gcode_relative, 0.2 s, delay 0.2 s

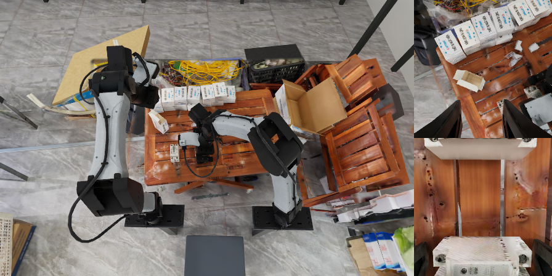R 255 81 15, -6 32 -94, 99 13 -1, 97. L 327 229 276, 51 -16 -84, -29 -96 1, 39. Camera -136 36 883, 46 1 -89, 2 -100 0

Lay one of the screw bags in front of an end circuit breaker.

T1 G91 G1 X2.0 Y0.4 Z27.2 A0.3 B-0.6 C0.1 S98.2
T2 G91 G1 X9.3 Y-16.5 Z-19.5 A1.6 B2.0 C-5.2 S38.2
